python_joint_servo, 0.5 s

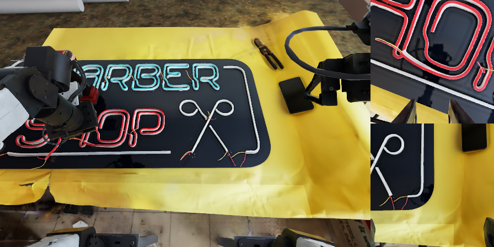R joints -12 76 98 -85 -6 -12, 267 -271 315, 46 1 -89, 2 -100 0, 98. L joints 5 78 62 -58 -8 -17, 283 277 147, 28 16 -95, 40 -92 -4, 30. Camera 47 -2 566, 52 2 -86, 2 -100 -1
right.servo_j([-0.216, 1.324, 1.711, -1.489, -0.102, -0.207])
right.gripper.move(0.098)
left.servo_j([0.086, 1.356, 1.089, -1.007, -0.132, -0.299])
left.gripper.move(0.030)

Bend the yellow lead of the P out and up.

left.servo_j([0.085, 1.335, 1.076, -0.955, -0.101, -0.276])
